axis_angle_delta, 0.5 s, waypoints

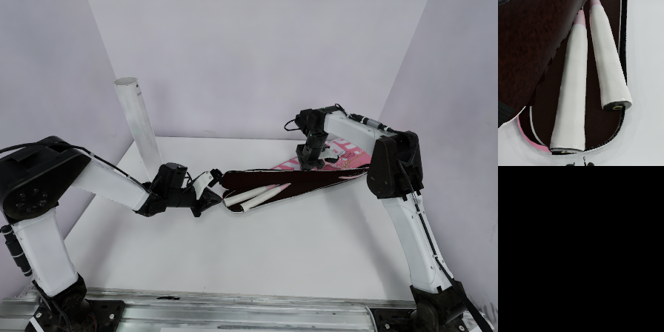R 471 -191 75, 15 5 -99, 96 21 16, 2. L 333 110 65, 44 -72 -53, -86 -51 -2, 8. Camera -177 1 658, 75 1 -66, 3 -100 1

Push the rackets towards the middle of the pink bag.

right gripper: 0.0
left position: 1.2 -0.7 -4.0; rotation: -0.90 -0.27 0.35 6.5; gripper: 0.8
